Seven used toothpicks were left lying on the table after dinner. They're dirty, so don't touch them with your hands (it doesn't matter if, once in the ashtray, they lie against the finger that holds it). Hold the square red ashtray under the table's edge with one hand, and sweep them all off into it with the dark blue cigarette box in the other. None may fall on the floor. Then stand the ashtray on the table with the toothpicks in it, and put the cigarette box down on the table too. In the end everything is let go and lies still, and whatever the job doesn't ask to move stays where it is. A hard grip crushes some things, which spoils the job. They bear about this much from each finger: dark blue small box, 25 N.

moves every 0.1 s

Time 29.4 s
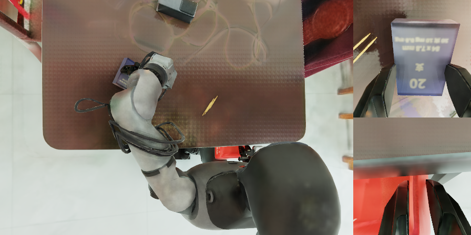C577 R610696235498571571600505497016e597631173 L501671292449583521423445532050e505599260

hold
L500502500500497500490
L499504499500494500490
L499509498500491500490
L500515494498489498490
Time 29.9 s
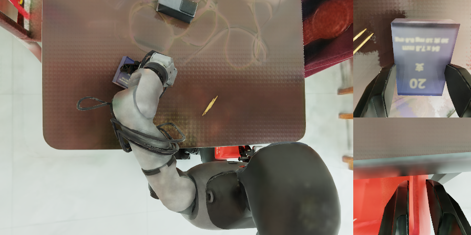C577 R610696235498571571600505497016e597631173 L500672293447582520423443528050e506600261

L504514493498491498490
L507511493499493498490
L514508491499495499490
L521506489498495499490
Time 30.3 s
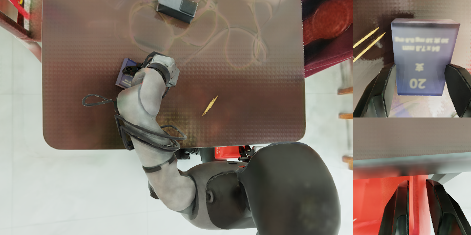C577 R610696235498571571600505497016e597631173 L503675292445582518422443524050e508603262

L526505487498496498490e505507503
L527504485498495498490e504508503
L529504485498495497490
L531504485497496497490
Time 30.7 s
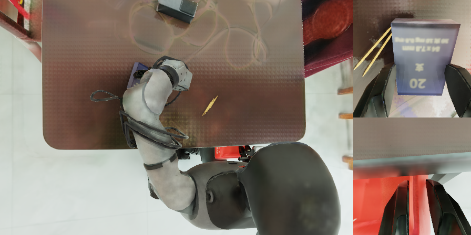C577 R610696235498571571600505497016e597631173 L512675290445582517421442522050e511605264

L530504486497496497490
L529504485497496498490
L529504485497497498490
L528504485497497498490
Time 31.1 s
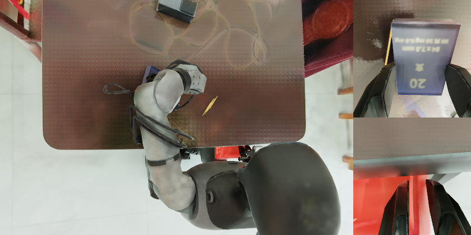C577 R610696235498571571600505497016e597631173 L521675288445582517421442521050e516606265

L528503485497497498490
L528503485497497498490
L528503485496497498490
L528503485496497498490
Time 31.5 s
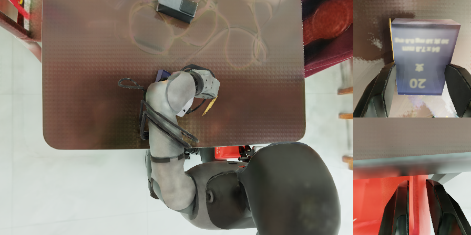C577 R610696235498571571600505497016e597631173 L531675285445582517421442522050e522607266

L528503486497497498490e524499500
L527503486497497498490e525497499
L526503486497497499490
L524503487497496499490
